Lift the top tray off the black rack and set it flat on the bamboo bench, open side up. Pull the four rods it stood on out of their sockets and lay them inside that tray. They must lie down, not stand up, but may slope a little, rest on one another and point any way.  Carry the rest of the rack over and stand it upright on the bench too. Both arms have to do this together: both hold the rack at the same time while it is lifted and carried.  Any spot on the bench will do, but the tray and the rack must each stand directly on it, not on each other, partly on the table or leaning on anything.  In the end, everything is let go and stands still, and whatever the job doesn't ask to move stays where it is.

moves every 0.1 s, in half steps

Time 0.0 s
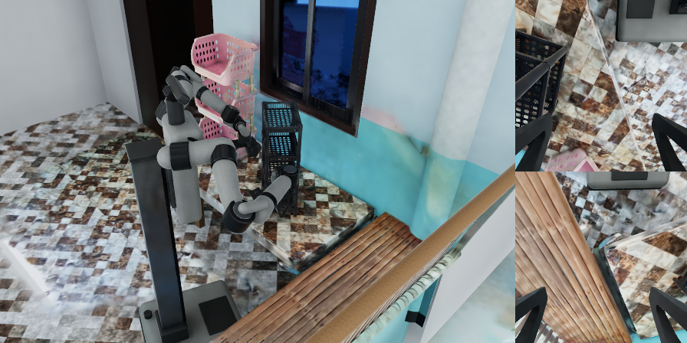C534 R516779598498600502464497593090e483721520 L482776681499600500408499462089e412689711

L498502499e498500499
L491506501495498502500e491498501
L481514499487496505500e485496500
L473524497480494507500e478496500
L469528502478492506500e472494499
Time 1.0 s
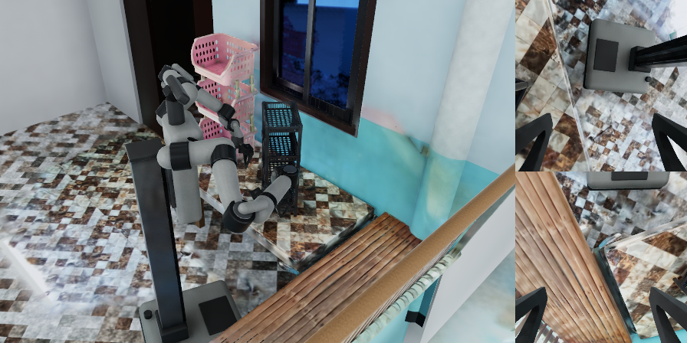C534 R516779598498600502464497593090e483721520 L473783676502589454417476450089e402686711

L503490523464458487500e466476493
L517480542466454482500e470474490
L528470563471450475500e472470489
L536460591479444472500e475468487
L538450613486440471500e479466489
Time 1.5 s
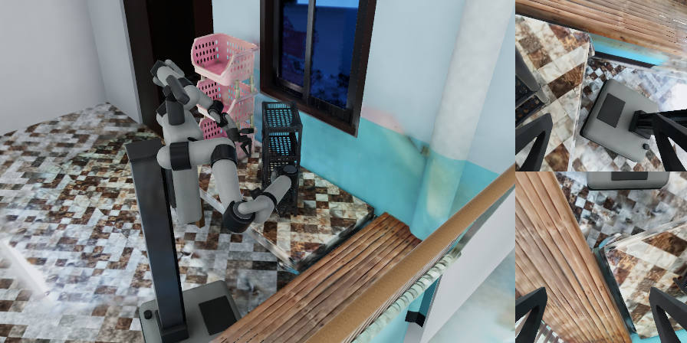C534 R516779598498600502464497593090e483721520 L481775689543567440439473426089e395680709

L536444632494440467500e485464489
L526440647500440468500e491464490
L509444655503442471500e496466488
L498440657509446473500e500468489
L494432651513450473500e503470488
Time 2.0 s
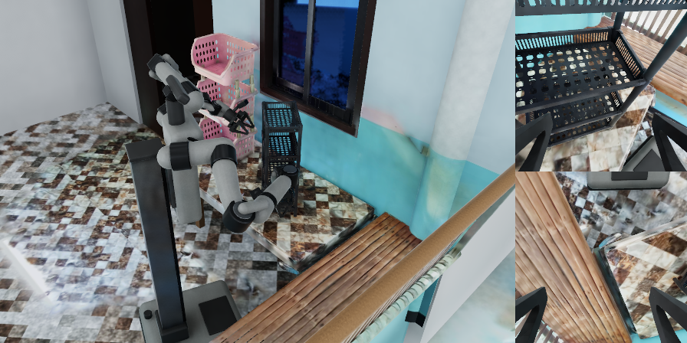C534 R516779598498600502464497593090e483721520 L488758726584547473476487404089e394673707

L488430638514456476500e505472489
L482438618515462480500e506476492
L480448596513470484500e506480492
L484460571511478489500e505484493
L489474543509486495500e504490495
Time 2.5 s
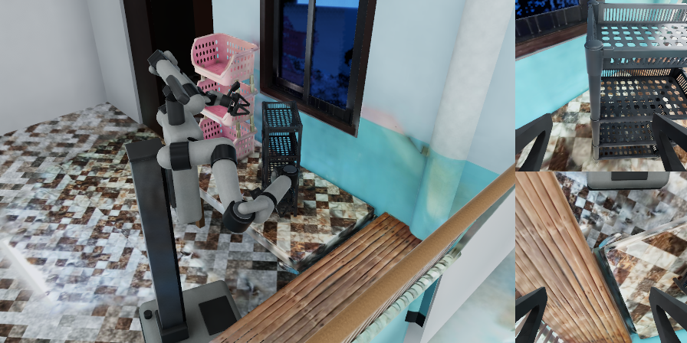C534 R516779598498600502464497593090e483721520 L486745750594535501502498400089e395669705

L493486517505494498500e500492496
L497494507
L498496506
L496496505
L496496505
L498494506
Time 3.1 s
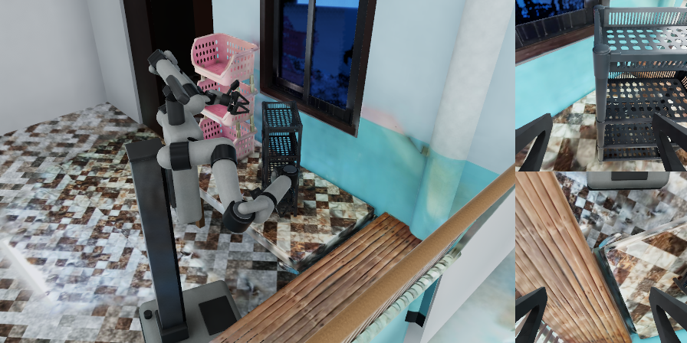C534 R516779598498600502464497593090e483721520 L485744752594534503503499400089e395668705

L498496504
L497498503
hold
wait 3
R503498503e502500501
R511490515504504500500e506502507
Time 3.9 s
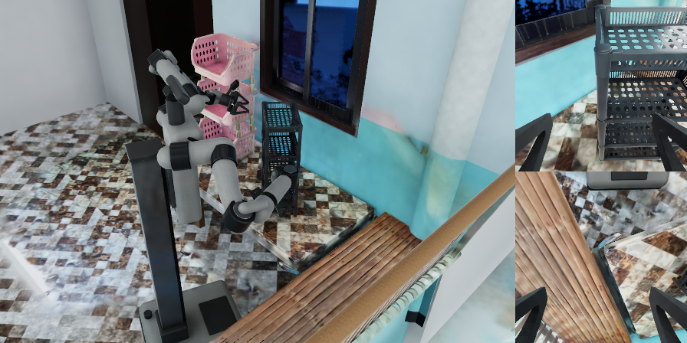C534 R516778598498600503464497593090e484721520 L485744752594534503503500400089e395668705

R524480531509510499500e514504514
R535470547511516500500e521502522
R543456563515516500500e531500530
R548442578518516499500e538498539
R547432595520516499500e545492549
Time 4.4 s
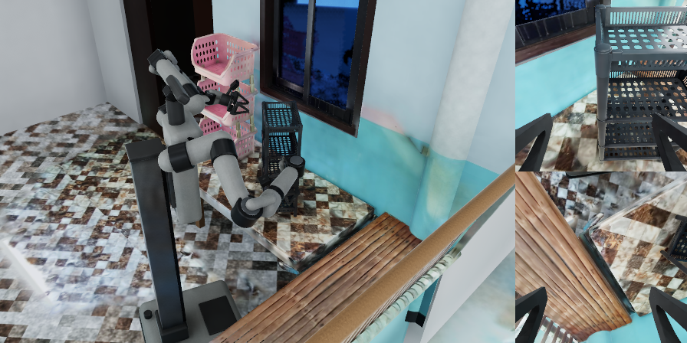C534 R525770612499599513477487596090e490721527 L485744752594534503503500400089e395668705

R540424607521514502500e549484559
R536412617519512501500e554474568
R524406625515510500500e555462577
R510404632512506498500e554450585
R497406633508504497500e549436592
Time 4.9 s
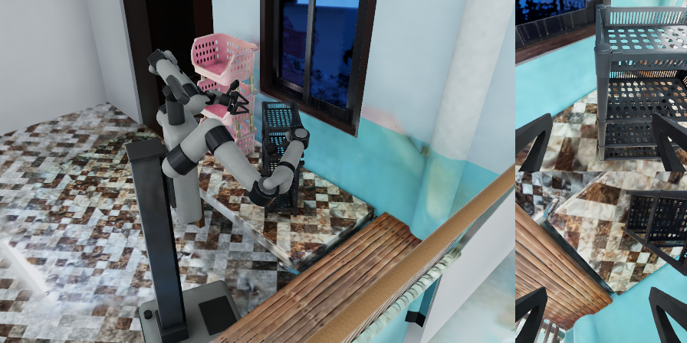C534 R531750641499597524487476596090e502712545 L485744752594534503503500400089e395668705

R486410628502502494500e541426595
R474416621498500490500e529416597
R464424613495500487500e518410598
R461436601492502484500e504406595
R462448588486504481500e492406592
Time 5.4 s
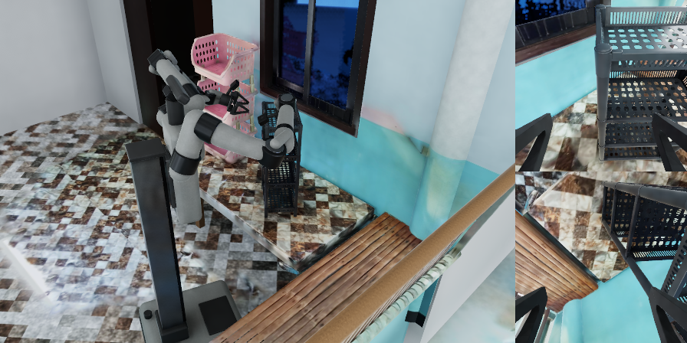C534 R525733668509598518488483598090e508691569 L485744752594534503503500400089e395668705

R465458574485504479500e481412587
R470464561487504475500e472418577
R476472547487504475500e468428567
R483478536489506478500e466440555
R489482528492506482500e468452545
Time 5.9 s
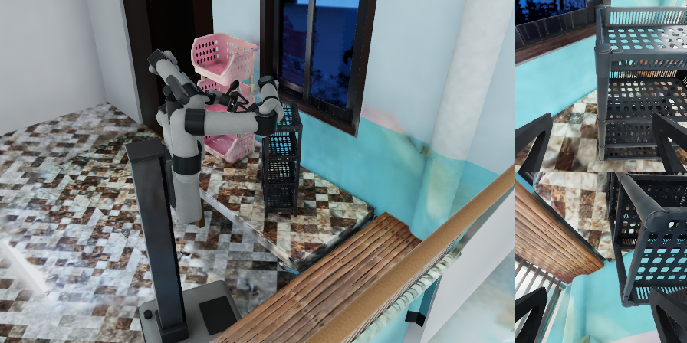C534 R519727681528596505491497600090e502674586 L485744752594534503503500400089e395668705

R494488519493504484500e476466533
R497492512498502490500e485480520
R500498504e494492508
hold
hold
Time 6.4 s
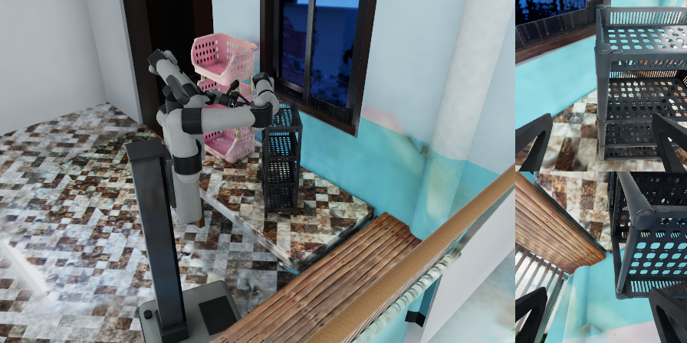C534 R518725683534594503492499600090e499670590 L485744752594534503503500400089e395668705

hold
hold
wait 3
R506510507e501506509
R521532524e502522527
R533560542e504540547
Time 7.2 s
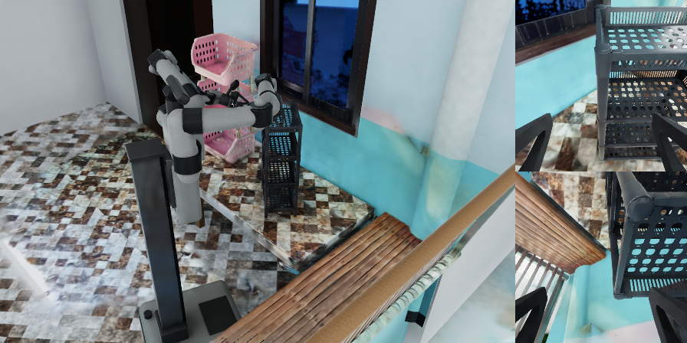C534 R522729686535594503494499600090e499672592 L485744752594534503503500400089e395668705

R532582548e503554555
R521580543e500550552
R507554531e496534535
R498524516e498516516
R495504507
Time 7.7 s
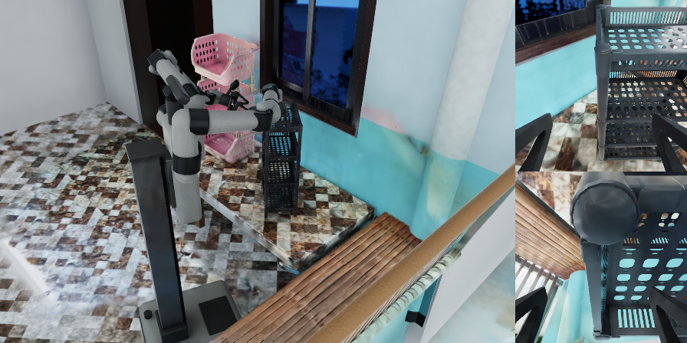C534 R527742693533594503494499600090e499680601 L485744752594534503503500400089e395668705

hold
hold
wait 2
R499498502500498500460
R499498502500498500460
R499498502500498500460
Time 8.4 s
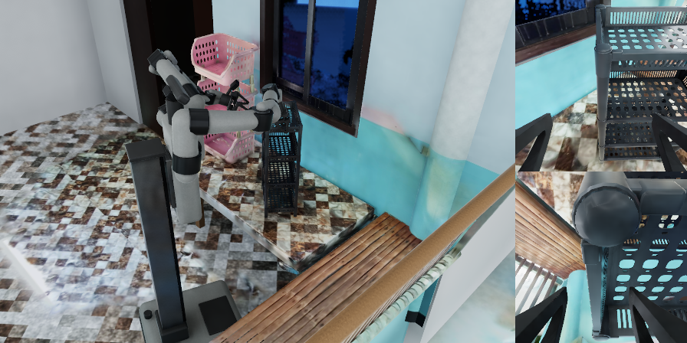C534 R527742693534594503493500600046e499680601 L485744752594534503503500400089e395668705

R499500502500500500460
R499498502500500500463
R500498500500500500480
hold
hold
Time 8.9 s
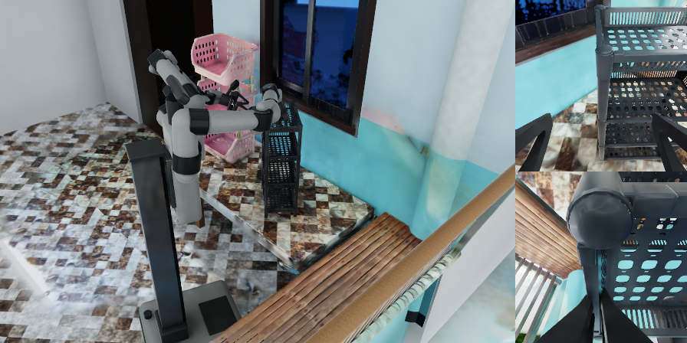C534 R527742693534594503492500600005e499680601 L485744752594534503503500400089e395668705

hold
R500488500
R500476500
R500468500
R500466500
R501468498e484466502
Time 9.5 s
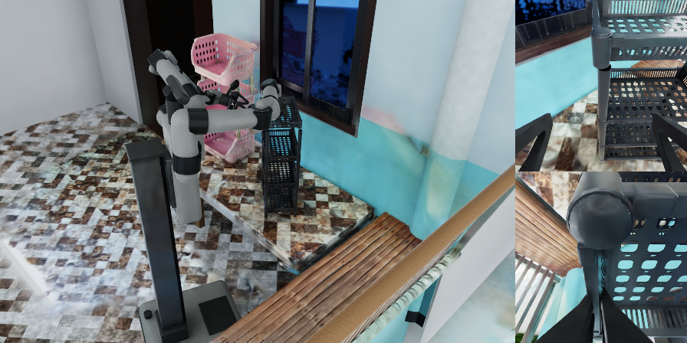C534 R526736694533594504492499600005e498678602 L485744752594534503503500400089e395668705

R502470496e481462503
R505476498
R501492498
hold
R502504496
R501504498
R501502498
R501502498
R503502499
hold
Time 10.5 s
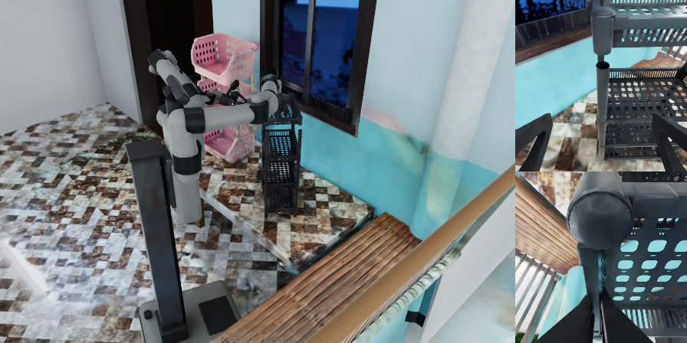C534 R526733693534594503492500600005e496673602 L485744752594534503503500400089e395668705

hold
hold
hold
R510500491e503500493
R539498468503506499496e511498474
R579496435505516498496e520496447
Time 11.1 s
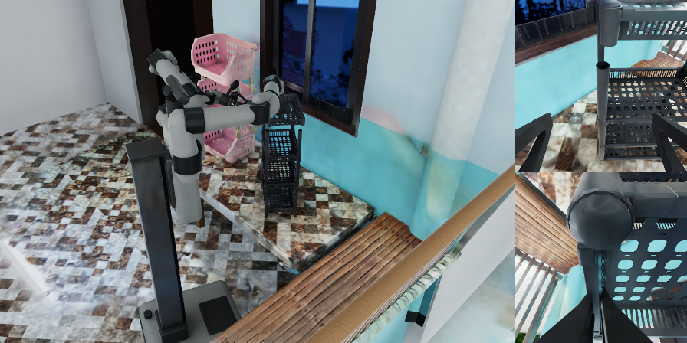C534 R531732690534594504494498600005e497673598 L485744752594534503503500400089e395668705

R611494399506522496496e526494422
R627490371508526497496e524492404
R630492348508528497496e519492391
R624492335509528495496e510492387
R606492332507526494496e498492389
